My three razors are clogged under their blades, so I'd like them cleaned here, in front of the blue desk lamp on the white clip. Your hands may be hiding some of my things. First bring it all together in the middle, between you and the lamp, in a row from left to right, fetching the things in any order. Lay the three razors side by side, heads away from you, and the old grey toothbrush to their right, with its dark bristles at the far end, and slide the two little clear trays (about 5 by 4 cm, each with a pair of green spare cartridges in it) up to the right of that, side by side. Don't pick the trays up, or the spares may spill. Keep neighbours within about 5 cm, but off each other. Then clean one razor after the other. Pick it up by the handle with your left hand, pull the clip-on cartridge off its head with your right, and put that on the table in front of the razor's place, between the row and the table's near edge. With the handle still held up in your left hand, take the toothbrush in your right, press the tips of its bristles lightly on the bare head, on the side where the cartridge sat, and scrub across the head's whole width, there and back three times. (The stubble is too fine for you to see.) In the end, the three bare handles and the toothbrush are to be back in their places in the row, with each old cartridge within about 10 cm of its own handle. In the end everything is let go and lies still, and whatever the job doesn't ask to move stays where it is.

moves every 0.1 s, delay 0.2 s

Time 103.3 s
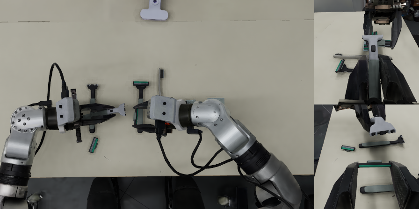C580 R480694272412546509513504599038e553672235 L473687277597517515515502401013e423676221

R479538473498522487490
R489539480499516490490
R497535491501508494490
R498530494501503497490
R498520497
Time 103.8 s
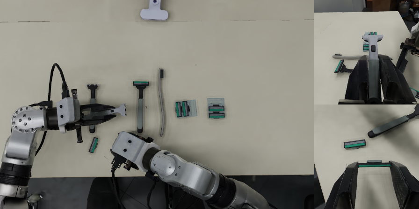C580 R470708261426559533542503591038e545683228 L473687277598517515515502401013e423676221

R498514495
R498507495
R497503494
R498502494
R498502494
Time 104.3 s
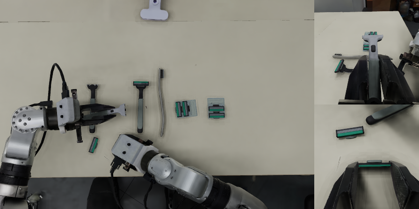C580 R470714261428560536544500590038e545684225 L473687277597517515515502401013e423676221

R499502494
R499502495
R499502495
R499502496
R500502496
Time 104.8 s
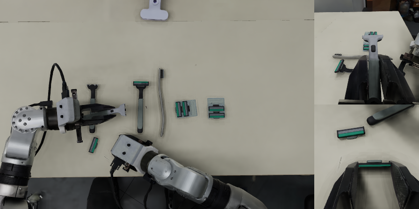C580 R470714261428559536544500590038e545684225 L473687277597517515515502401013e423676221

R500502498
R500501498
hold
hold
hold
hold
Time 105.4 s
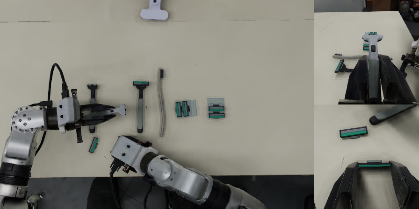C580 R470714260428559535544500590038e545684225 L473687277597517515515502401013e423676221

R501501500499500500516
R501501500499500500516
R500498500500500500513
R500495500
R501485501500501500500
R501475503
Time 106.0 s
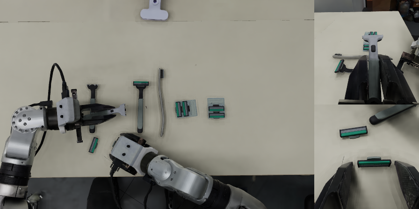C580 R470714260428560535544500590052e545685225 L473687277597517515515502401013e423676221

R506467513502509503500
R511464522504516505500
R523472533506526506500
R532480541507533506500
R537485547508537506500
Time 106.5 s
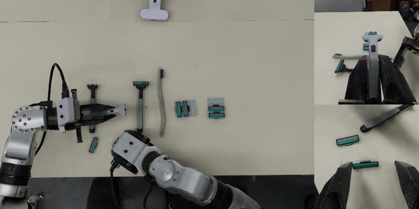C580 R474706264434560545557501582052e542686223 L473687277597517515515502401013e423676221

R539485551510539506500
R540486550510540505500
R541489548509539504500
R535490539508532503500
R529492531507526502500
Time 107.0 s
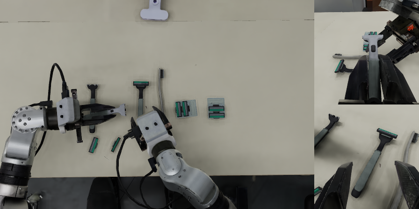C580 R488703281462552577590500544052e536689216 L473687277597517515515502401013e423676221

R516492519506515501500
R507492511505507501500
R502491506504503501500
R500491505504502501500
R499491505503501501500
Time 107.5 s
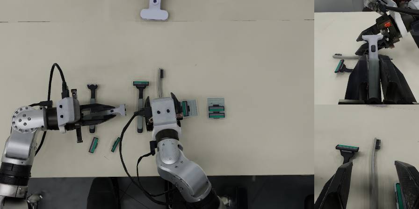C580 R497703290485548586598499518052e531690216 L473687277597517515515502401013e423676221

R498491504503500502500
R498493503
R498495501
R499497501
R499498501
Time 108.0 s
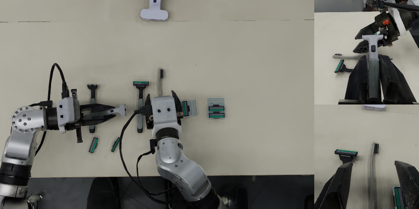C580 R497701291485546587599499517052e531690216 L473687277597517515515502401013e423676221

hold
hold
hold
hold
R500504501498500499476
R500508501497500499476
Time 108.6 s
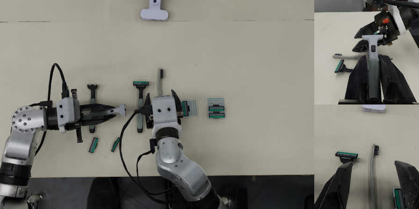C580 R497701292485545588599500517052e531690217 L473687277597517515515502401013e423676221

R500521502492500498487
R499530502487500498500
R499533503487500498500
R500533501488500499500
R500526500492500499500
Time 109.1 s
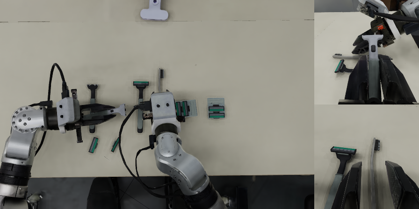C580 R496708293486554583599499517029e530689218 L473687277597517515515502401013e423676221

R499517500496500500500
R499508500
R499503500
R499502499
R499502499
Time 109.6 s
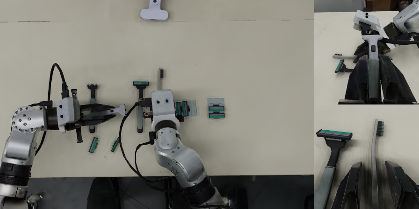C580 R497714293487560579599500516029e529689220 L473687277597517515515502401013e423676221

R499502499
R499502499
R500502499
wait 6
R500501499500500500472
R500501499500500500472
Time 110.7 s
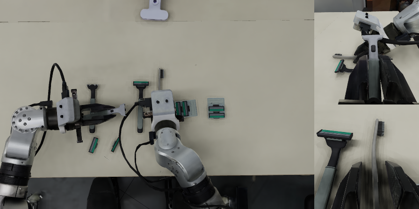C580 R496714293487560579599500516029e529689220 L473687277597517515515502401013e423676221

R502501500500501499486
R503501500
R502501500
hold
R501494500502500500496 L501499501500500504490
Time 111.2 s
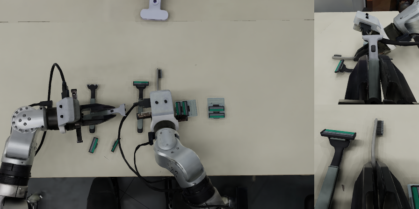C580 R496714293486559579598500517005e529689219 L473687277597517515515502401013e423676221

R501487500504500501496 L503498502501500507490
R500471500511499499496 L507496504502500517490
R498457502518497498496 L511494506503500524490
R498456502523492490496 L513492508504500532490
R499462501525489484496 L515493509503499535490
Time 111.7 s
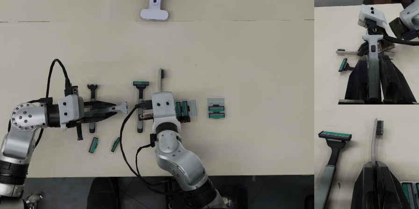C580 R497711293488555582598497517005e531689219 L474686279594529516515506401013e421673223

R499472499525487477496 L514495509503498538490
R498479498524486474496 L512497510503497539490
R498483497524485471496 L509498511503496540490
R498483498525485471496 L507499512503495541490
R499484498524485470496 L505499512503494539490
